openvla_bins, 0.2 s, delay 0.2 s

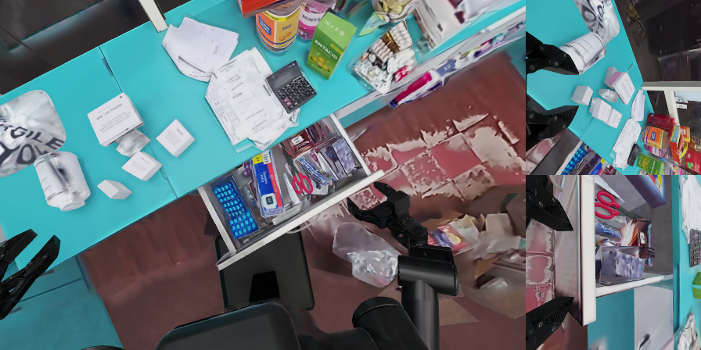R 334 49 853, -34 -52 79, 88 -48 6, 103. L -503 144 557, 20 -70 69, 97 22 -6, 55. Camera 769, -1 -14 -99

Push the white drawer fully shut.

124 121 129 128 128 128 255 128 128 128 128 128 128 134
